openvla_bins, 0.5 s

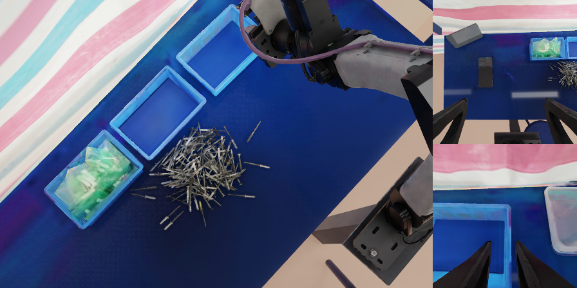R 66 -210 962, -52 -33 78, 68 -72 15, 28. L -223 247 605, -36 -15 92, 69 -70 15, 90. Camera 959, 0 -19 -98

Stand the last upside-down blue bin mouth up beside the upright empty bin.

146 136 50 106 151 126 82 128 128 128 128 128 128 255
